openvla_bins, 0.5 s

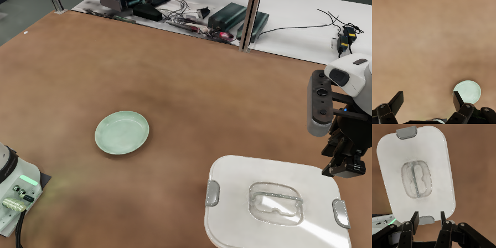R 287 76 480, 2 61 79, 30 -76 58, 43. L -350 -466 762, -1 66 75, 92 31 -26, 88. Camera 733, 0 -61 -79

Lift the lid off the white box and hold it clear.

95 162 139 127 120 116 121 128 128 128 128 128 128 255
